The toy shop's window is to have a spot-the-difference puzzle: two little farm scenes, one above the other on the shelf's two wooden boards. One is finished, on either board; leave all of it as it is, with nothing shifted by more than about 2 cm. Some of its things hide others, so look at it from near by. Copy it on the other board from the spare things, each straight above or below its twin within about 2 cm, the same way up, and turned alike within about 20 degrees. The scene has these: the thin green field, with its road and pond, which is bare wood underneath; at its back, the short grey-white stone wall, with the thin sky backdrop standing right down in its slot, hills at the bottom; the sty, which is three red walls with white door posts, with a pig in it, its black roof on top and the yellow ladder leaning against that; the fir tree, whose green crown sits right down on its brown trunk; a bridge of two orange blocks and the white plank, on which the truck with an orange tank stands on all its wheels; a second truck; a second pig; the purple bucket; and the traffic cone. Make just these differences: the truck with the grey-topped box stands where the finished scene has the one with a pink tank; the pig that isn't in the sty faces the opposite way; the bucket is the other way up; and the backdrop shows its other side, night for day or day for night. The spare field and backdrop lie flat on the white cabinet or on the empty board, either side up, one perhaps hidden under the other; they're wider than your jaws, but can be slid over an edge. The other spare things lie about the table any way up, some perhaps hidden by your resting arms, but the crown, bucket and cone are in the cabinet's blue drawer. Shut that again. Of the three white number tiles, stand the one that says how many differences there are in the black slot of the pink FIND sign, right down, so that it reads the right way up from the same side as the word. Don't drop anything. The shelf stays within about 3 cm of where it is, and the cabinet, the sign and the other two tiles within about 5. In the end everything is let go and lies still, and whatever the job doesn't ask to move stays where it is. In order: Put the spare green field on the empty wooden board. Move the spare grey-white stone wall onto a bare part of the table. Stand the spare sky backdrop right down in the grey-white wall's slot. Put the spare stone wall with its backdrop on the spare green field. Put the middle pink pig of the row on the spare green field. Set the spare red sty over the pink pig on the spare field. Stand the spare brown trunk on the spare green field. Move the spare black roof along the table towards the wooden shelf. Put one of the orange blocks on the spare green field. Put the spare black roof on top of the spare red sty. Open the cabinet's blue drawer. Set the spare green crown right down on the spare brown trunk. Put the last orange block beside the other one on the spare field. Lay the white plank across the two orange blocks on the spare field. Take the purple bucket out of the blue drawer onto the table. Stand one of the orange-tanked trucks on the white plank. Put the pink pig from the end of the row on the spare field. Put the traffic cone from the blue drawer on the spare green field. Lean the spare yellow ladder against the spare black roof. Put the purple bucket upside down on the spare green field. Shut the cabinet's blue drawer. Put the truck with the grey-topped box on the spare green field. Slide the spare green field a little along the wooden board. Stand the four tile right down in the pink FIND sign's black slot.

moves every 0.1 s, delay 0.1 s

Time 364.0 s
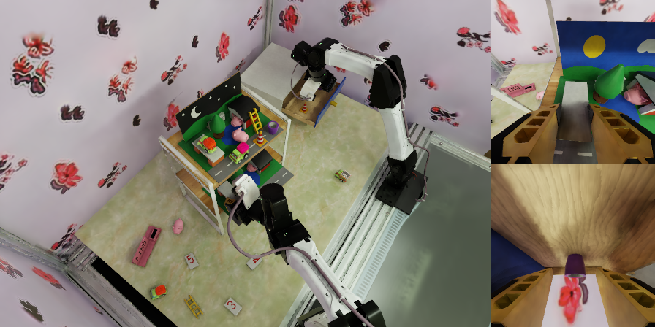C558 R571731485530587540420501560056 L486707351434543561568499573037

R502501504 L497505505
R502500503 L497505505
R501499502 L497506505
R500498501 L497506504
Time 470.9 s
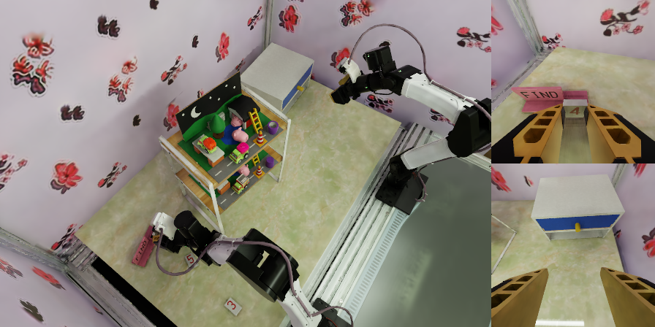C558 R576709456439567543558501581069 L425745335414545525529503596027

L492481505505499508490
L494484504504500506490
L495487504503500505490
L497490503502500503490
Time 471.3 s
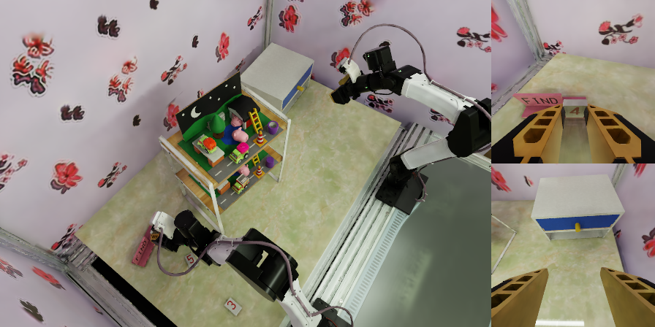C558 R576709456439567543558501581069 L423742336412540526528501596027

L498494502
L499496502
L500498501
hold
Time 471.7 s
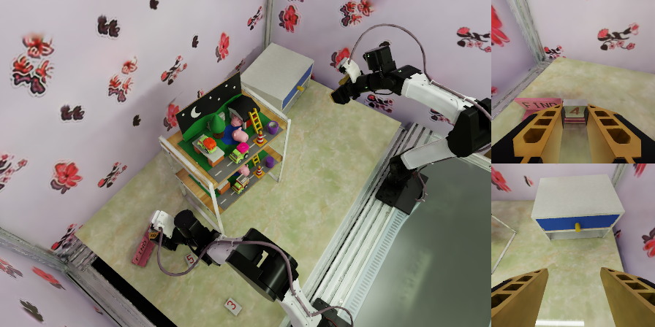C558 R576709456439567543558501581069 L422741336411538526528500596027

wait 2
L499501502
L498503503501500500490
L496507504
L495514503
L497518501499500498490
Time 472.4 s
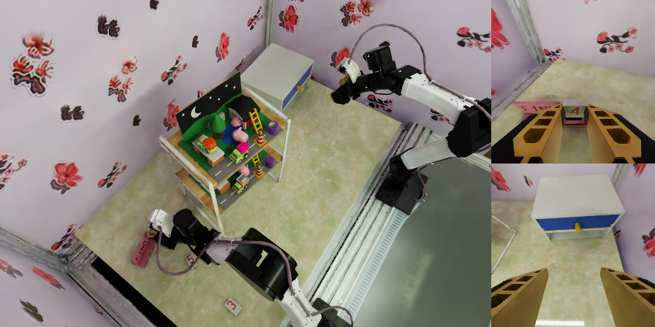C558 R576709456439567543558501581069 L421740337411536526528500596027

L498517500
L499510500
L499506500
L499504500
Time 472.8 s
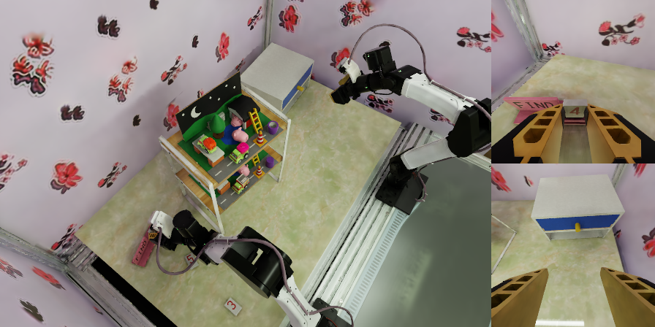C558 R576709456439567543558501581069 L421745337411538526528500596027

L498504500
L499505500
L499505500
L499505500
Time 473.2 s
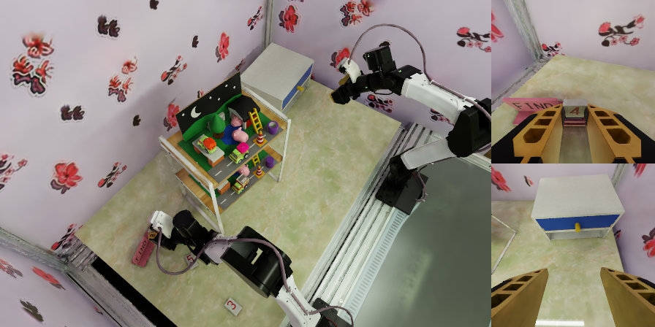C558 R576709456439567543558501581069 L421745337411538526528500596027

L499504500
L500505499
L500504499
L500502499
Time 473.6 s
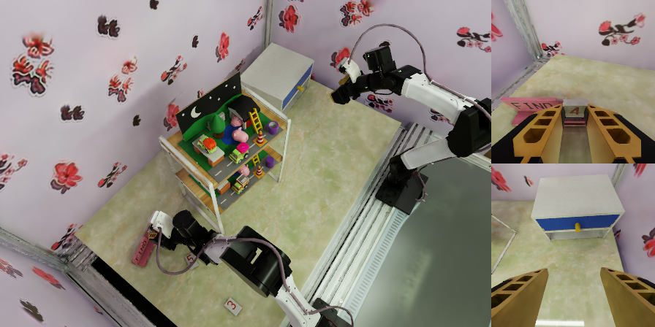C558 R576709456439567543558501581069 L421745337411538526528500596027

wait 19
L500501500500500501490
L500503500
L500505499
L500508499
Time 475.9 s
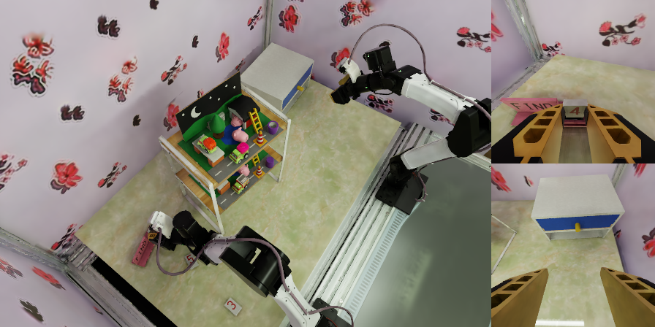C558 R576709456439567543558501581069 L420745337411537526528500596027

L500510499
L501511499
L502513498
L503515497498501497490
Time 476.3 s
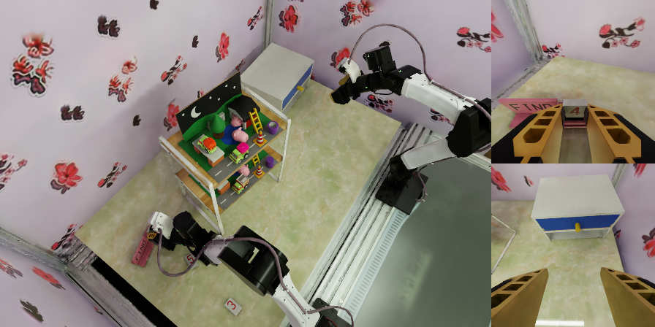C558 R576709456439567543558501581069 L419745338410534526528499596027

L504515497498501497490
L504515497497500496490
L505515497497500496490
L505515497497500496490
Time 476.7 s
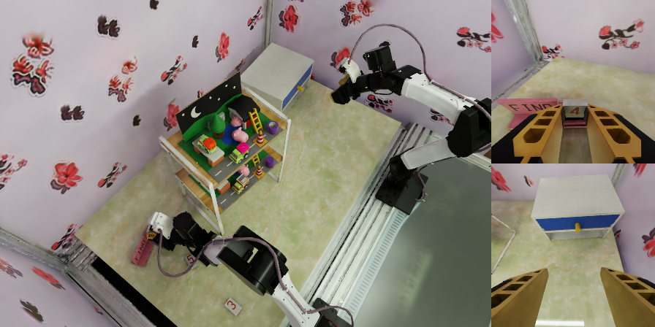C558 R576709456439567543558501581069 L419745338410533527528498596027

L505515497497500496490
L505515497497500496490
L505515497497500496490
L505515497497500496490
L504514497497500496490
L504513497497500496490
